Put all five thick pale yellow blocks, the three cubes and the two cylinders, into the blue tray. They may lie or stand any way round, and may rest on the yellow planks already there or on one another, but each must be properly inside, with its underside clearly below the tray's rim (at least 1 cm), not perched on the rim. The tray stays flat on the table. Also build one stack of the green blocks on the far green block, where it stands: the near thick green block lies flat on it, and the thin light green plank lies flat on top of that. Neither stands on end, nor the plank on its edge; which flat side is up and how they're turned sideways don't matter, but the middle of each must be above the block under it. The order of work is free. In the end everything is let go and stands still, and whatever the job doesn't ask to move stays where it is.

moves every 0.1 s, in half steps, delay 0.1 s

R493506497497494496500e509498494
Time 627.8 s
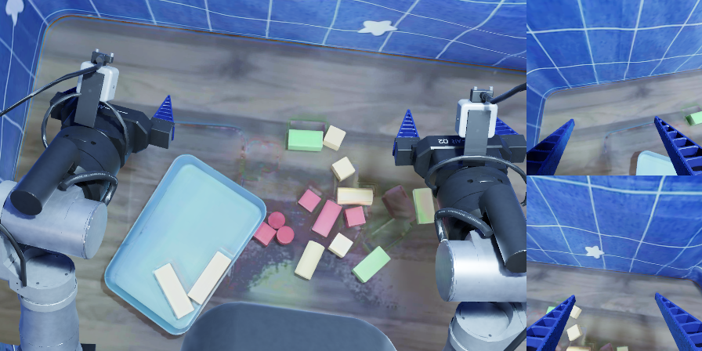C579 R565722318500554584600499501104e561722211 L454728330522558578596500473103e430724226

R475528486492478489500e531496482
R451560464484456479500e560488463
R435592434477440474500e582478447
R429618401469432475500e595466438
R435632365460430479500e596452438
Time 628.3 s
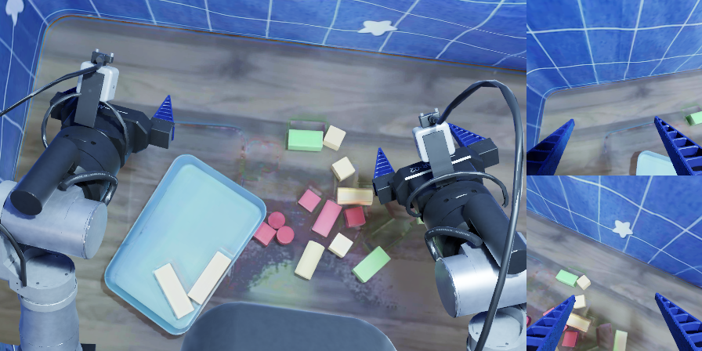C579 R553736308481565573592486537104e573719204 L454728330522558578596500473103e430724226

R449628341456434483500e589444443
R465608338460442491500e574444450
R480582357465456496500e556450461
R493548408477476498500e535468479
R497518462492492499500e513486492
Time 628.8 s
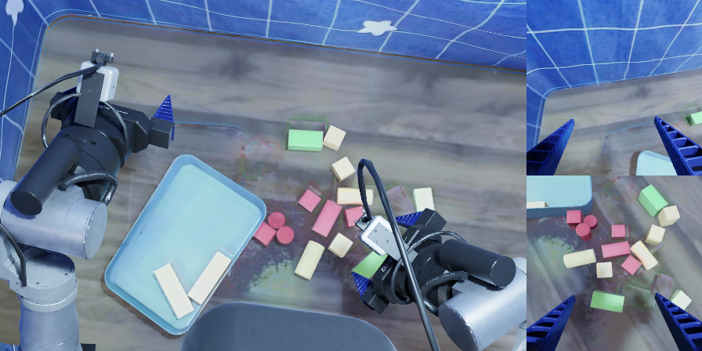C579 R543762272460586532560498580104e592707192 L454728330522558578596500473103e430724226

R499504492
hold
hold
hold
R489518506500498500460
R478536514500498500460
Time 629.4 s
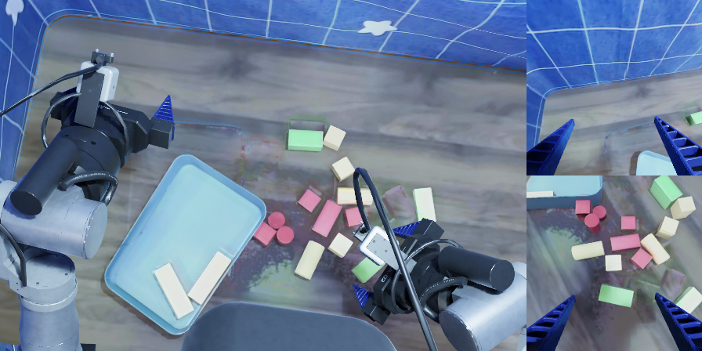C579 R542764270460587530559500581097e593706191 L454728330522558578596500473103e429724226

R473544517498500500461 Le460492503
R473544517498500500480 Le448490505
R475544517500500500492
R476546514
R482538511 Le454486506
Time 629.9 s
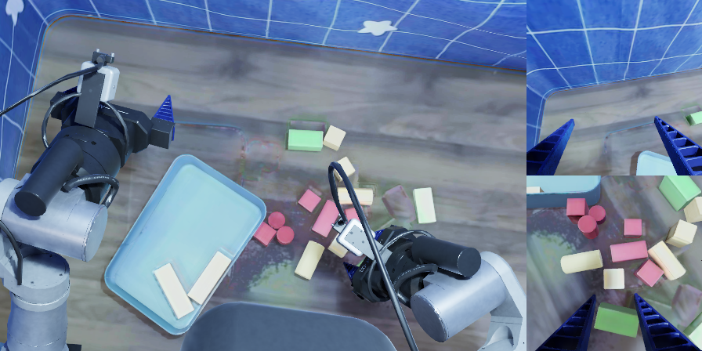C579 R536776274460587529558500581051e588711195 L454728330522558578596500473103e423722227

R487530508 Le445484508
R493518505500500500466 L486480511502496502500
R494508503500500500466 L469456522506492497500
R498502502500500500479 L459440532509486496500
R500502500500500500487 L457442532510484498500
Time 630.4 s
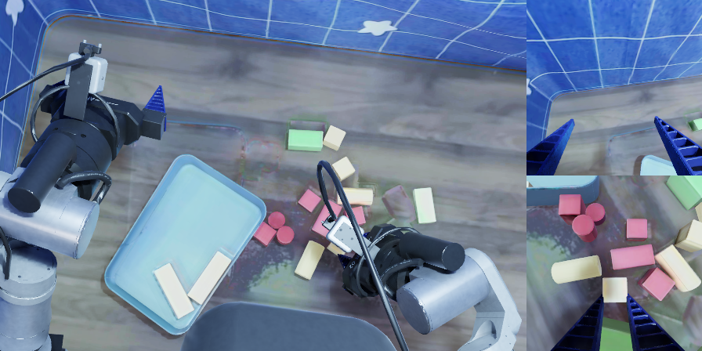C579 R534780275459587529558500581030e585713196 L450723333519556580597500477103e419721230

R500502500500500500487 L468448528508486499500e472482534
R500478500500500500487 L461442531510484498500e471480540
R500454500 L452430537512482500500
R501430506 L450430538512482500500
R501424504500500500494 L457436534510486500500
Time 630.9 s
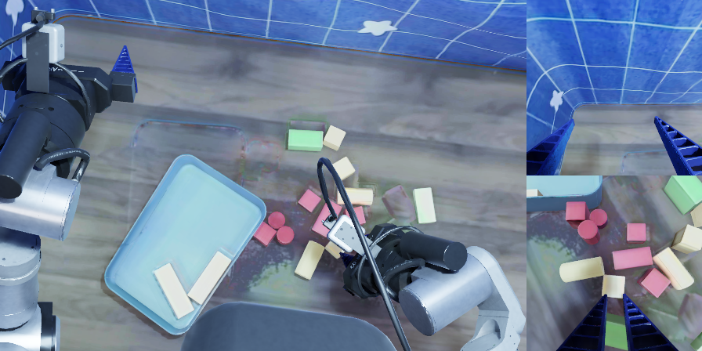C579 R534774275459587529558501581019e586712197 L440709340508550586600500491103e417718239

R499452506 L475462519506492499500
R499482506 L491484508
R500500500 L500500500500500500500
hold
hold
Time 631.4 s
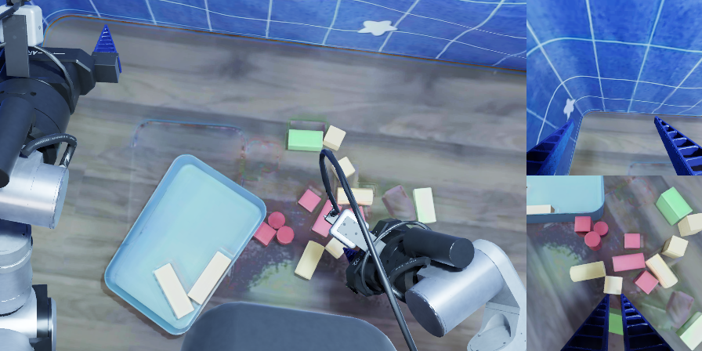C579 R533766275459587529558500581016e588711199 L436704343505547588600500495103e416716244

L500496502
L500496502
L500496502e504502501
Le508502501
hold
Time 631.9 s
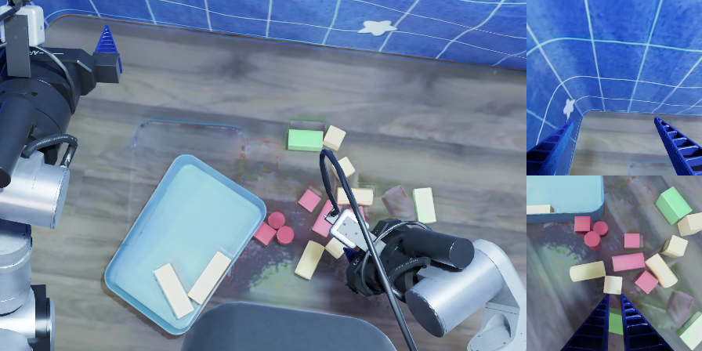C579 R533766275459587529558500581016e588711199 L436703343505547588600500494103e416716244

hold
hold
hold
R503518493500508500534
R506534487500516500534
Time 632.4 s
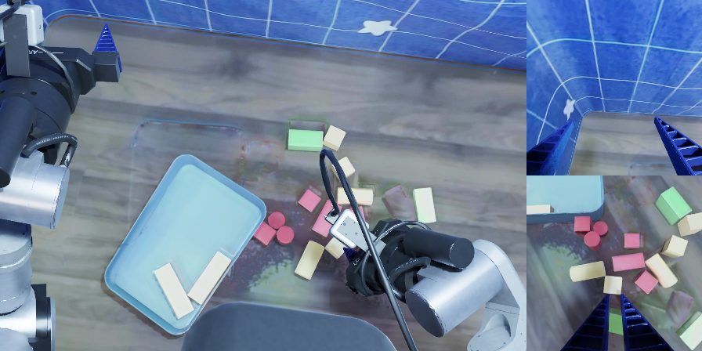C579 R534767276460587530559500580023e587712198 L436703343505547588600500495103e416716244

R503546481498516500521
R500548488498512500500
R492548499498506500500
R485546509
R484538511
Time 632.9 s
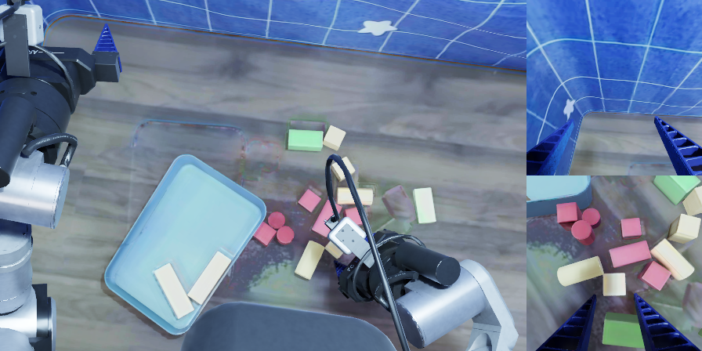C579 R533779275463587533567500574050e582714193 L436703343505547588600500495103e416716244

R486532511
R493518505500500500466
R498508502500500500466
R500504500500498500479
R500504500500498500487
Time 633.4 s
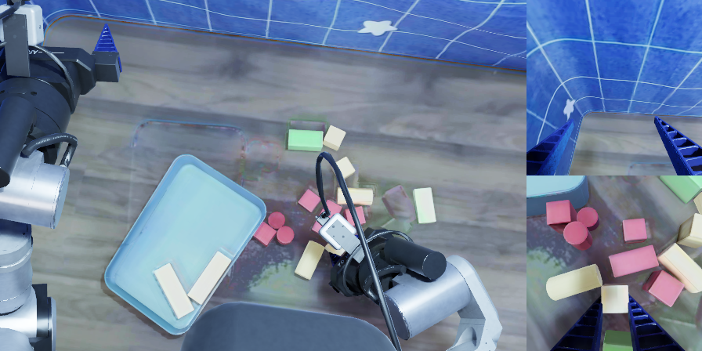C579 R531783276463586534567500574030e580715194 L436703343505547588600500495103e416716244

R502480498500500498487
R502456498500500498487
R501432504
R501424506
R501452506
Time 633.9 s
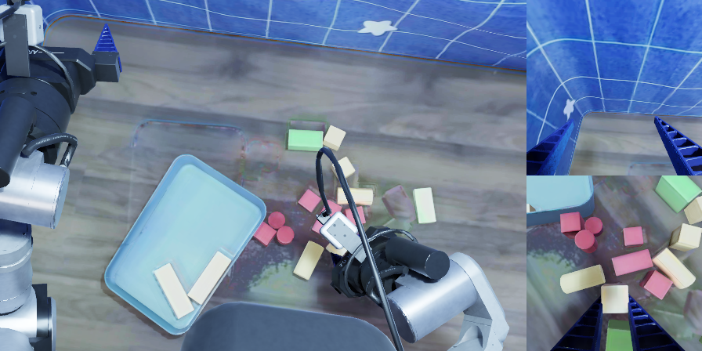C579 R531773275463587533567501574030e581715195 L436703343505547588600500495103e416716244

R501482504
hold
hold
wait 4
R473488499500496500490
R445476498500490500490
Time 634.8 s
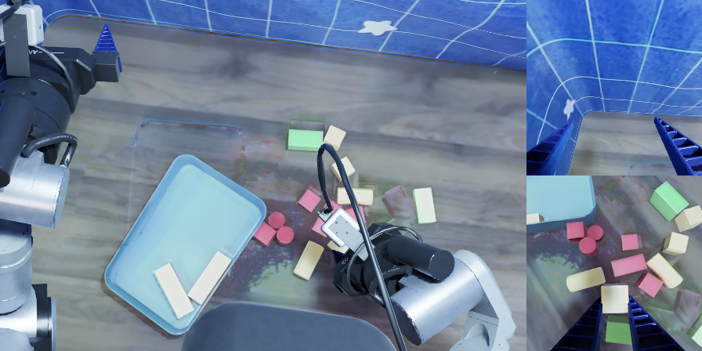C579 R530769276463587533567500574030e582715197 L436703343505547588600500495103e416716244

R445476502500490502490
R445484502500488502490
R435486498500484500490
R426486497500480500490
R426492497500480500490
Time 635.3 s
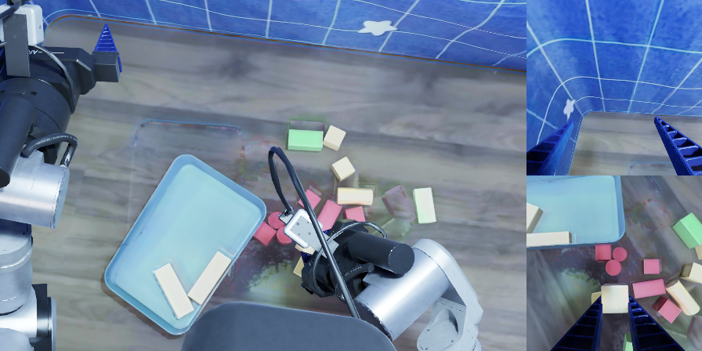C579 R514764275459587528557501582030e576718206 L436703343505547588600500495103e416716244

R426498497502480500490
R426502497500480500490
R426502497500480500490e477500553
R426500497500480500490e480496557
R426500495500480500490
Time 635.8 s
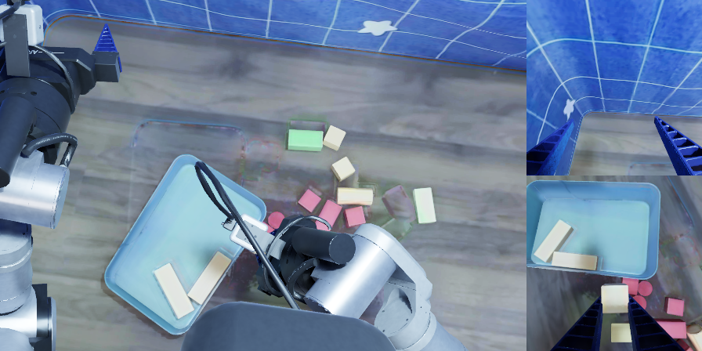C579 R497763275455586521544501590030e569720217 L436703343505547588600500495103e416716244

R426502497500480500490
R426504497502480498490
R426502497502482498490e473484562
R430514496500484500490e478482559
R437528499502486498490
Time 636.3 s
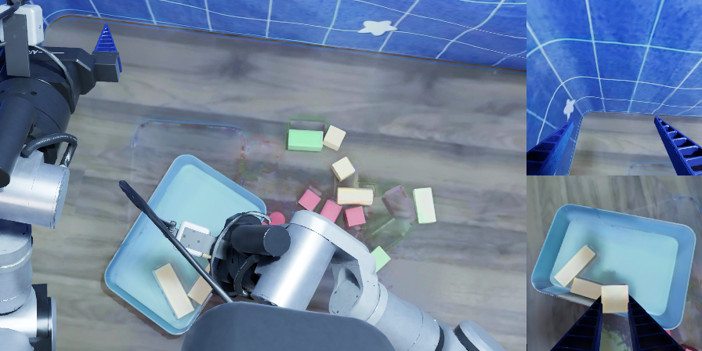C579 R478764274451586514529501596030e560718229 L436703343505547588600500495103e416716244

R440534495500488498490
R463550497500492500490
R488568500e506494513
R499564496e513492516
R502546500
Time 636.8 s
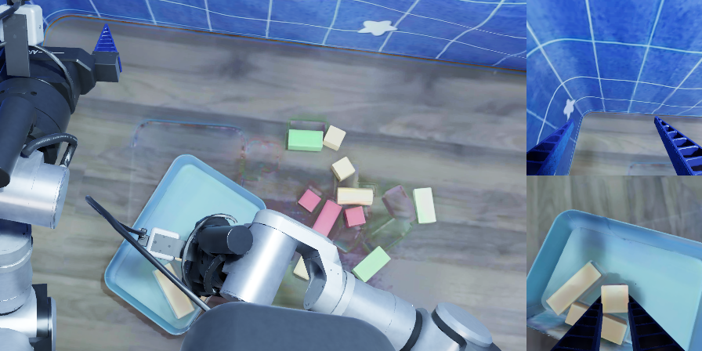C579 R467775273450586511523501597030e556717234 L436703343505547588600500495103e416716244

R500538498
R502526498500500498514
R500512498500500498513e507490517
R498502500500498500509e507490519
hold
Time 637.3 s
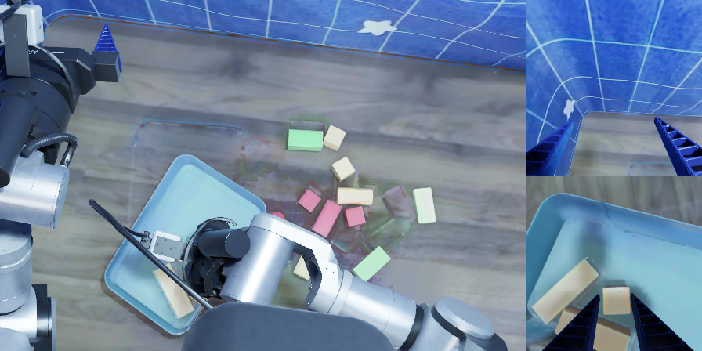C579 R467781273451586511523501597041e556716235 L436703343505547588600500495103e416716244

R500470500
R500438500
R494410503502500502509
R497402505502500502509e508472545
R496438503502498502505e508478535
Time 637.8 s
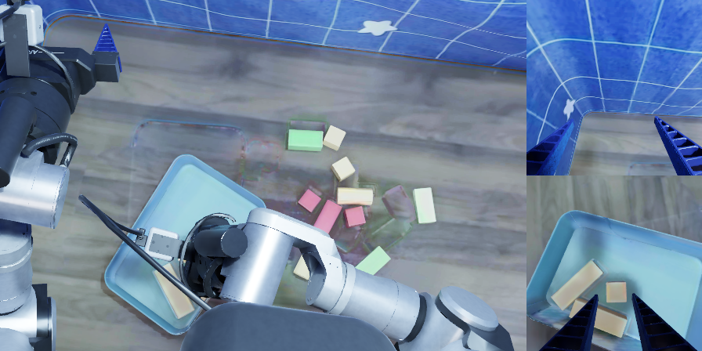C579 R468769273452587510523501597048e557714239 L436703343505547588600500495103e416716244

R499480504
hold
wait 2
R528506519497510496500e514496501
R602520567490538492500e550490497
R694526617487570486500e592480490
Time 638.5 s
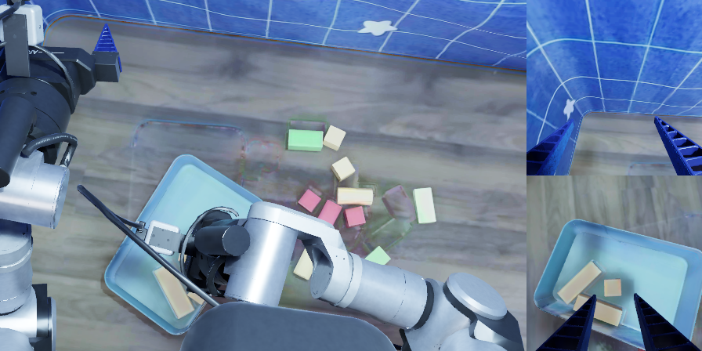C579 R473764276453588512529502596050e562711242 L436703343505547588600500495103e416716244

R762520636487588482500e615468481
R777498619491590483500e613460475
R748480589495580485500e595458475
R660478550499550492500e558468483
R560488520500518498500e523486494
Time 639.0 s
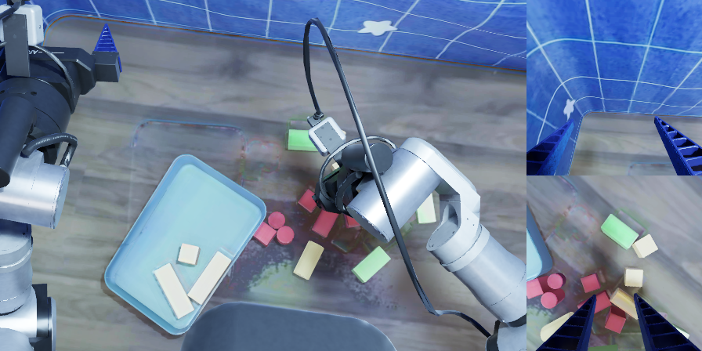C579 R533765303481594529584500554050e585703238 L436703343505547588600500495103e416716244

R511498502
hold
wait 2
R494528509
R489558518
R492552512
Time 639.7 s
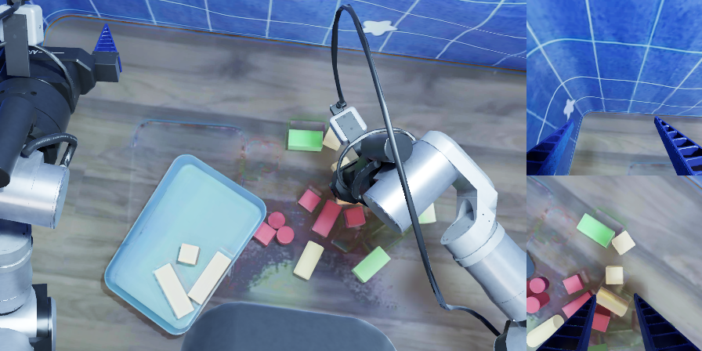C579 R537768306482594530586500550050e586702237 L436703343505547588600500495103e416716244

R494550511
R491560518
R494546509
R497528507
R496522511
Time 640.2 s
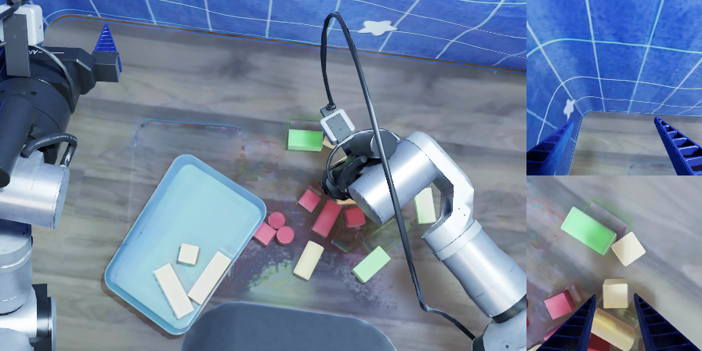C579 R535781310483594529587501550050e581706238 L436703343505547588600500495103e416716244

R497518505500498500466
R498508502502498500466
R498502502502500500479
R498502498500500500488
R498480498500500500488
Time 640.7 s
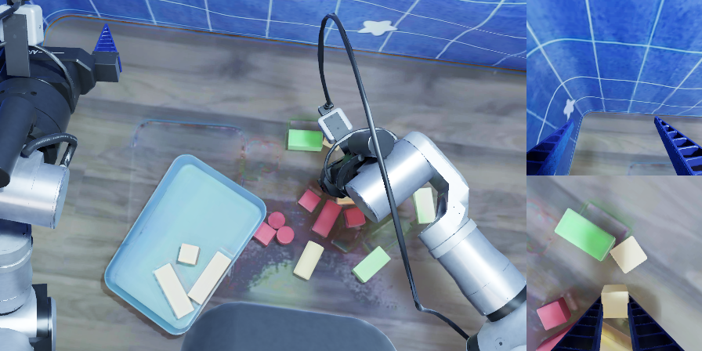C579 R534783311483594530586500550030e580706239 L436703343505547588600500495103e416716244

R500456498500500500488
R499430504
R497422505
R497450507
R499482504
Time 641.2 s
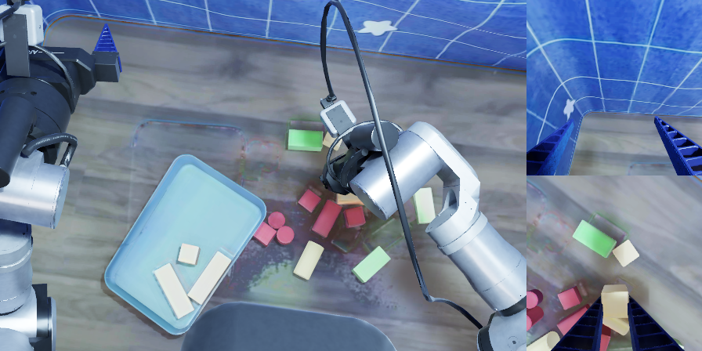C579 R534770311483594530586500550030e582703241 L436703343505547588600500495103e416716244

hold
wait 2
R476488488500496500490
R449476477500492500490
R447476479500490500490
R447482479500488500490
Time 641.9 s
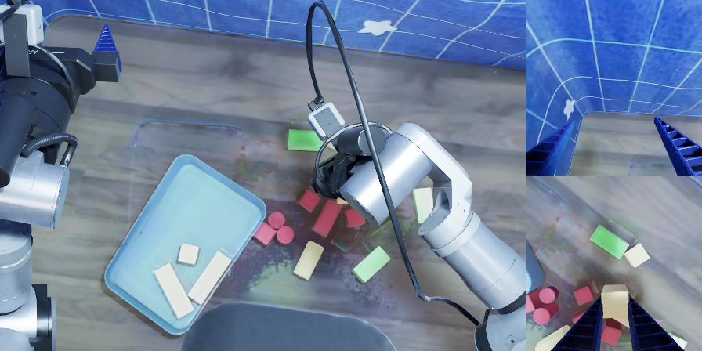C579 R527766307482594528584500554030e581703242 L436703343505547588600500495103e416716244

R440486472500484500490
R429486468502482500490
R458490481502490500490
R456496482500490502490
R445500475500486500490
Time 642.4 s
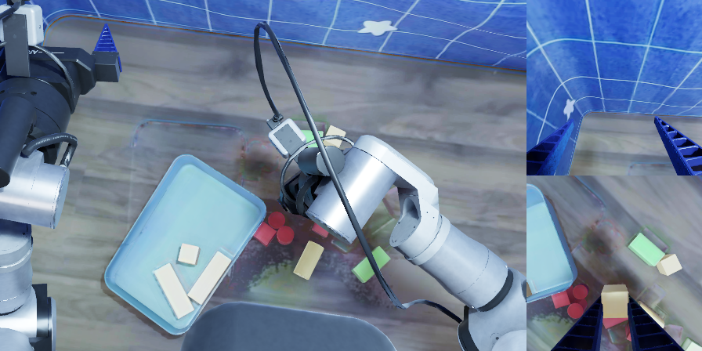C579 R515764301479594526578500562030e576704244 L436703343505547588600500495103e416716244

R429498466500482500490
R456498480500488500490
R458498481500490500490e486494515
R445500475502486500490e477494518
R431500468502482500490
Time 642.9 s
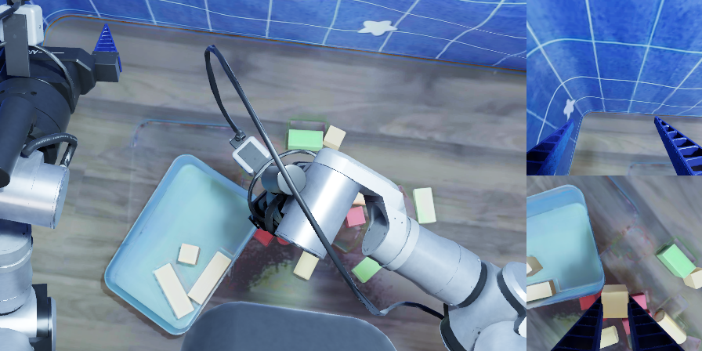C579 R501764294476594523570500572030e570705247 L436703343505547588600500495103e416716244

R458500479500490500490
R460510481500492500490
R449522477500490500490
R435526467500488500490e464498513
R462546480500492500490e479500508
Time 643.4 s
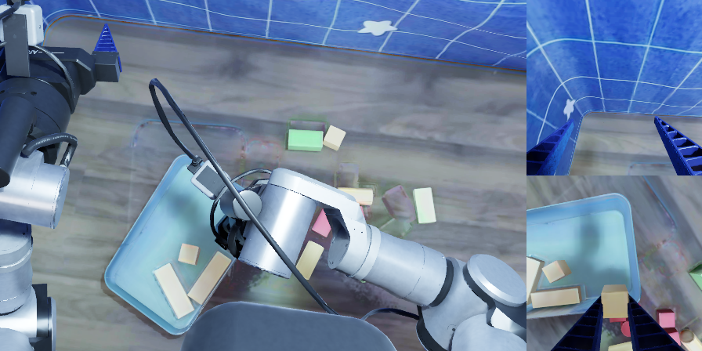C579 R489766288473594521563501577030e563707248 L436703343505547588600500495103e416716244

R482564491
R497566496
R497552494
R500544498
R500526498500500498514
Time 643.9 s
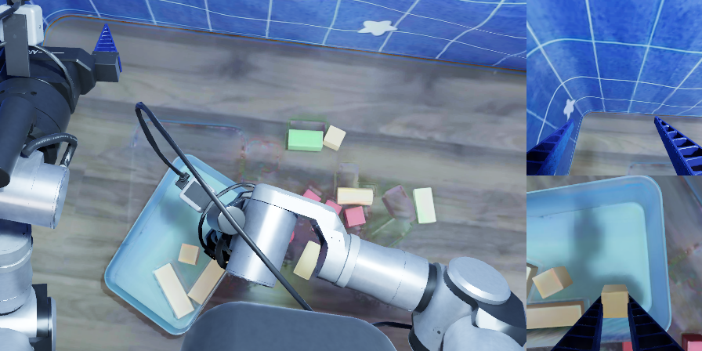C579 R485779287472594521561501579030e560708247 L436703343505547588600500495103e416716244

R500512498500500498514e502492510
R500502500500500500510e504490511
R503502504
R500468500
R500436500
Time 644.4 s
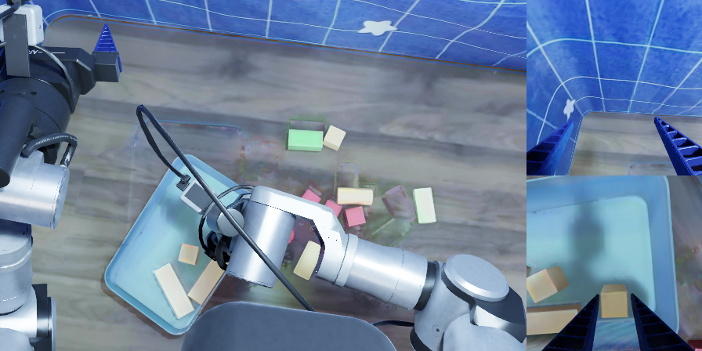C579 R485781286473594520562501579042e560707249 L436703343505547588600500495103e416716244

R495408505502500502533
R497402505502500502533
R495438505502498502520
R497480505e504486513
Re505492507
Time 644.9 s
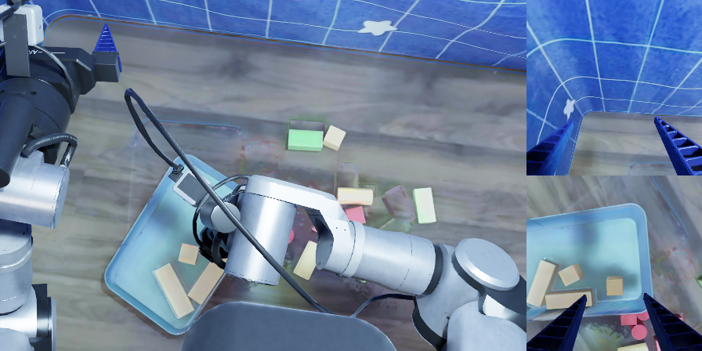C579 R484764286473594521561500579075e561703253 L436703343505547588600500495103e416716244

hold
hold
hold
R519500507498512502500e513504492
R570500526497544505500e541518468
R638502542497578505500e570530439
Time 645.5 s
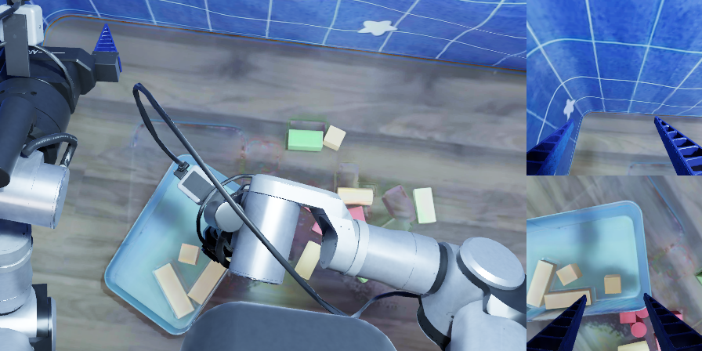C579 R488764288474594522568501573075e564703251 L436703343505547588600500495103e416716244

R694506538496600503500e588532415
R721506521498604498500e588524403
R702502502501588496500e571514412
R635498492503556495500e546504439
R553498492502522498500e518502474
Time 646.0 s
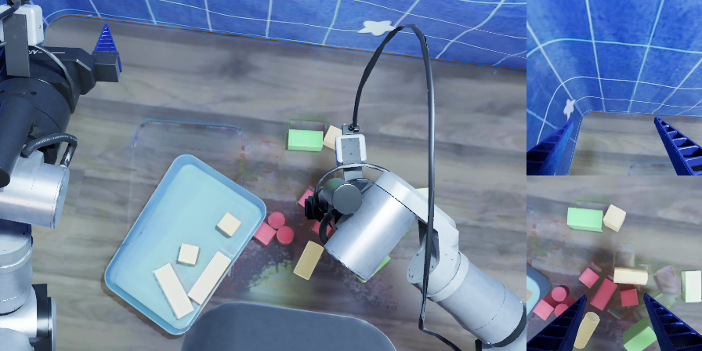C579 R536765294499594534600501502075e582708233 L436703343505547588600500495103e416716244

R508498499
hold
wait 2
R500526512
R500556520
R502552512
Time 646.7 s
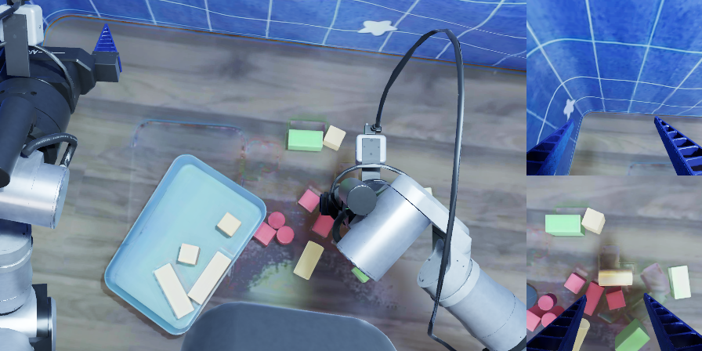C579 R539768295501594535600501496075e583709230 L436703343505547588600500495103e416716244

R502552512
R502562522
R502548512e493500507
R503530506
R502524510
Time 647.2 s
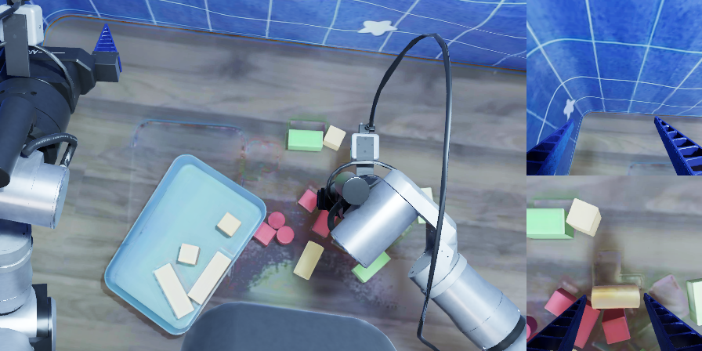C579 R540780299501594534600501496075e581710230 L436703343505547588600500495103e416716244

R503520506500500498471
R500510502500500500471
R498504500500500500484
R500502500498500500488
R502480498498500500488
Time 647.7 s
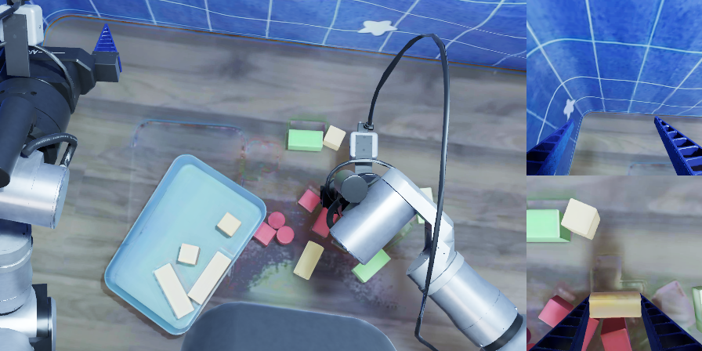C579 R540783300501594535600500496060e580710231 L436703343505547588600500495103e416716244

R502456498500500500488
R499432504
R497424505
R499452506
R499484506
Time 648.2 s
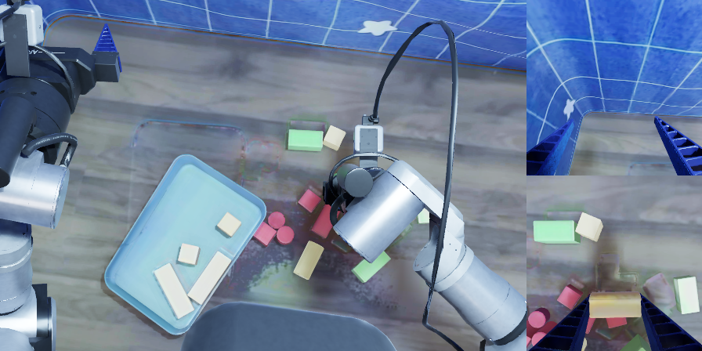C579 R540770300501594535600500496060e582708233 L436703343505547588600500495103e416716244

hold
hold
R473488497500492500490
R446474495502486500490
R445474498504486501490
R445482498508480501490
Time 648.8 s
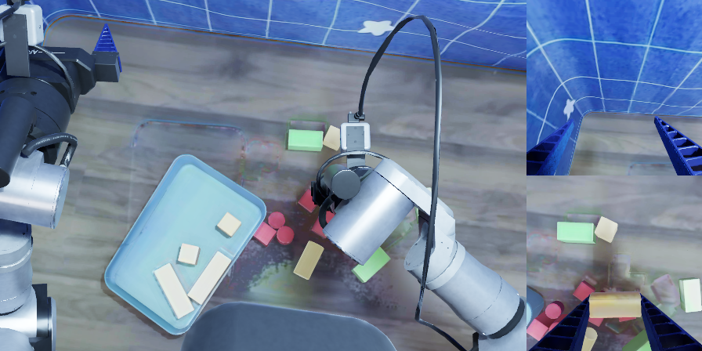C579 R534767300499594535600500501060e580708236 L436703343505547588600500495103e416716244

R436484497508470501490e496488523
R444488496506474501490e500484524
R451492499508476501490
R436498495508470501490
R446498495506476501490
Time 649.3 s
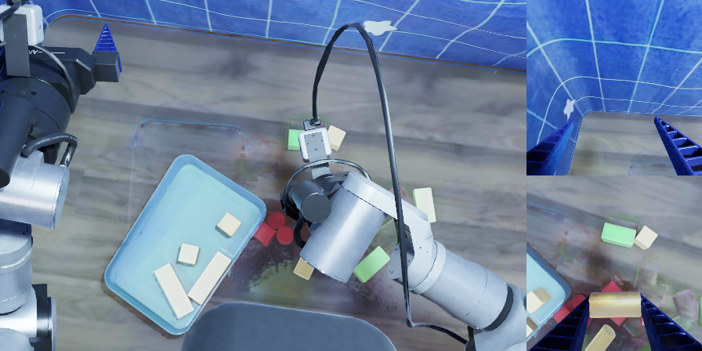C579 R519764299490591540597500523060e579706240 L436703343505547588600500495103e416716244

R447498497507476503490
R436500497509470503490
R446500495507476503490
R448502495507476503490
R436500497507470503490
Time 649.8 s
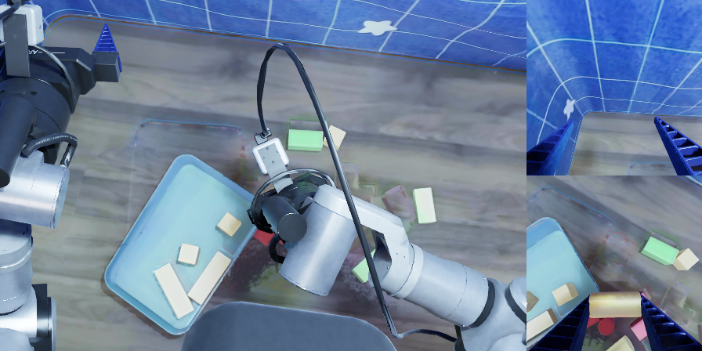C579 R505763298478588542589501545060e575707242 L436703343505547588600500495103e416716244

R448500495505478503490
R451502497507478503490
R436502495507470503490
R448500495505476503490
R451500497505478505490
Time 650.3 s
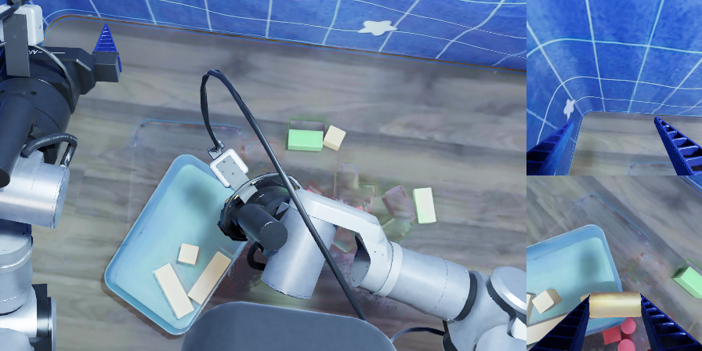C579 R490763297465585540576500565060e571707245 L436703343505547588600500495103e416716244

R438504495505470505490
R448502495505476503490
R451502497505478503490
R436502495505470507490
R449500497503478506490
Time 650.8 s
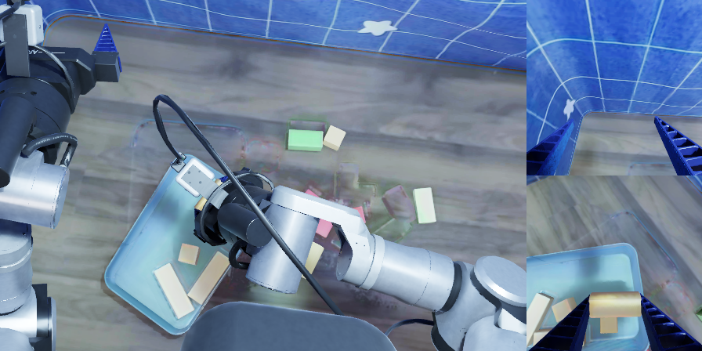C579 R475763296452581535559500581060e566706248 L436703343505547588600500495103e416716244

R455510498503482504490
R438518495503478506490
R440520495503482504490
R463540499502492500490
R480562500e478502502
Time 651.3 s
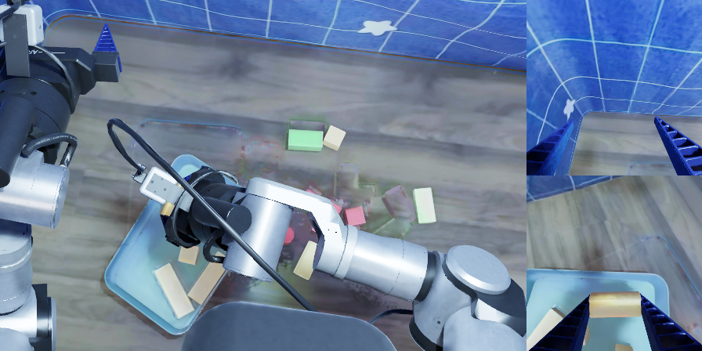C579 R461766295443578528545500589060e559705251 L436703343505547588600500495103e416716244

R489572498e482504499
R496560499
R500550498
R504532499500498500514
R502512500500498500513
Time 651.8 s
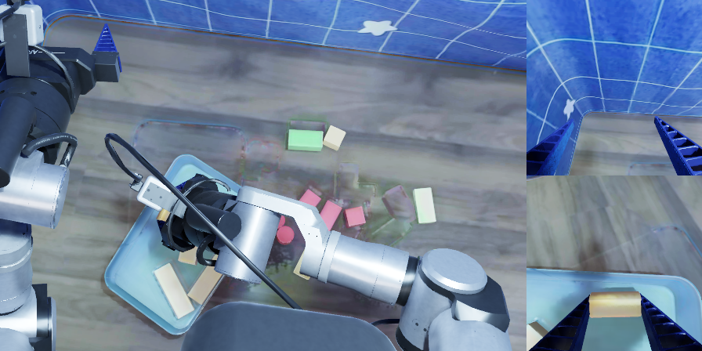C579 R458780294443578528544500590062e554707250 L436703343505547588600500495103e416716244

R502504500500500500510
hold
R502472500e509484517
R502440500e517474527
R496410503502498500478
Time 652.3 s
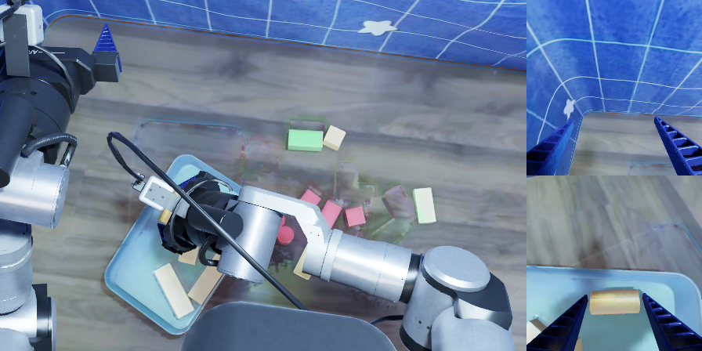C579 R459777294444578527544501590072e555706251 L436703343505547588600500495103e416716244

R496404501500498500478
R494438503500498502488
R496478503
hold
hold
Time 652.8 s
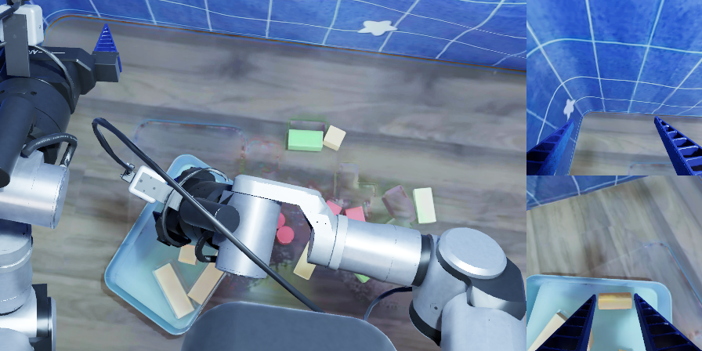C579 R458763295443578527544501590051e558701256 L436703343505547588600500495103e416716244

hold
R507502503e504502497
R528506517499502496500e511502496
R555512535499504492500e524500496
R585518552498506490500e535498494
R610524559496506489500e545498490
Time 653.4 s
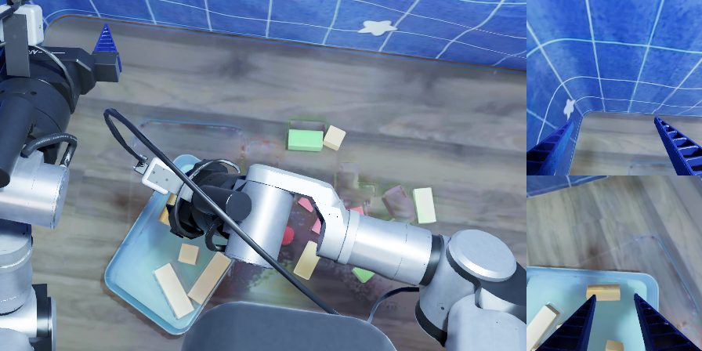C579 R466765299446580527544499590051e561701255 L436703343505547588600500495103e416716244

R627524560494504489500e550496487
R641520558494504489500e556494484
R650514554494506491500e557492479
R653508546493504493500e557490478
R649502538495502495500e555488478
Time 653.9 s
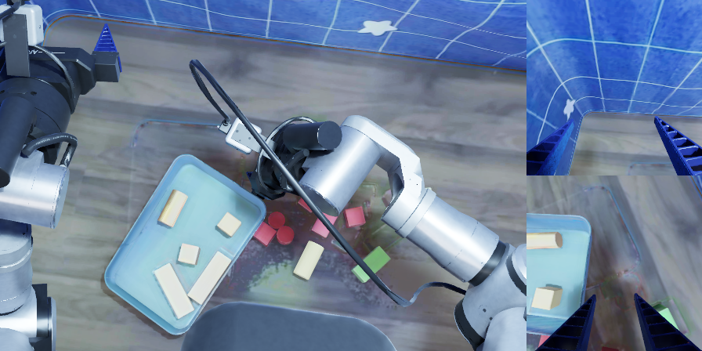C579 R500769312454586523545499589051e575699251 L436703343505547588600500495103e416716244

R640494532e553486476
R630490521e548486475
R615488516498500500500e541486478
R592486512e532486484
R569486510e524490488
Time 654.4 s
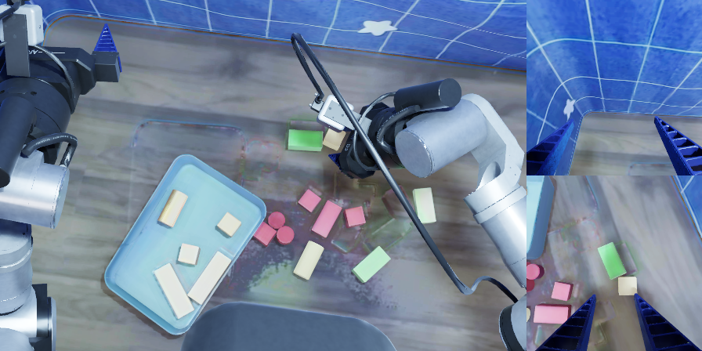C579 R535767319456587521544501590051e588695245 L436703343505547588600500495103e416716244

R541492505502500502500e516494489
R516498501e509498492
R504502499
hold
hold
